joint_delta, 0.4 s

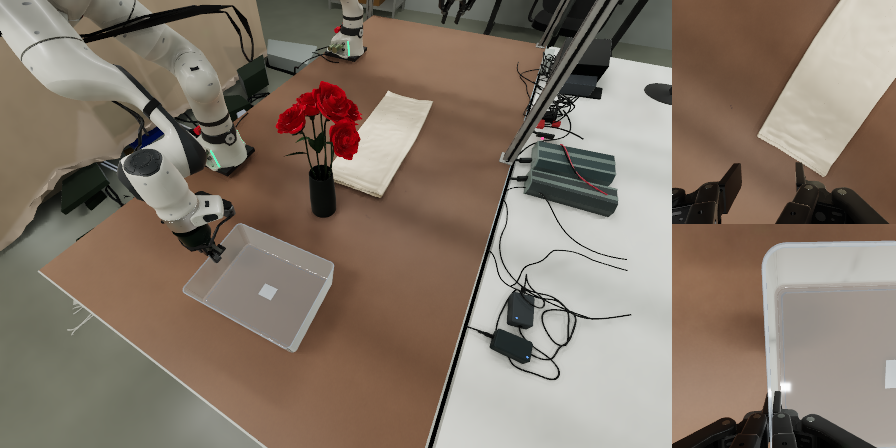R joints 59 -34 -115 -137 -51 145 -109, 315 -927 75, 7 0 -100, 100 5 7, 3. L joints -16 27 -20 -70 5 96 22, 587 178 372, -6 -4 -100, -80 -59 8, 50. Camera 821 -1088 779, -30 50 -81, 87 49 -2

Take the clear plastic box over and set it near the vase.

R494500504505513493505547 L500500500500500501500501
